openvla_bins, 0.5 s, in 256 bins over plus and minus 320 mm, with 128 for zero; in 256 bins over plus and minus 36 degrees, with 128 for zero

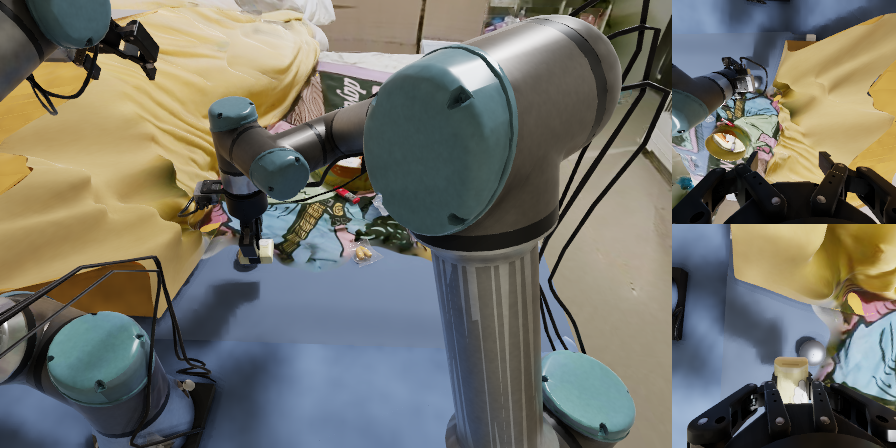R -162 54 907, 0 73 68, -2 -68 73, 40. L -338 -239 720, 5 32 95, -100 -3 7, 88. Camera 735, 0 -73 -68

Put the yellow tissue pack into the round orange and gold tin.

142 87 166 127 109 111 0 128 128 128 128 128 128 255
